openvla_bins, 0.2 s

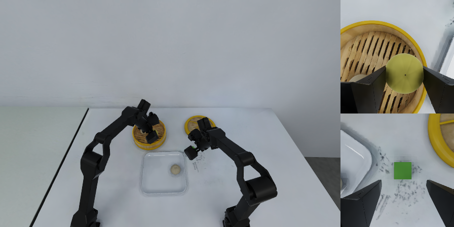R 145 196 855, -21 42 88, 80 -45 40, 64. L -99 116 904, 39 49 78, 43 65 -62, 46. Camera 836, -1 -68 -73

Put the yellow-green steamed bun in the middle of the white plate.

128 128 128 128 128 128 191 130 134 122 128 127 127 137
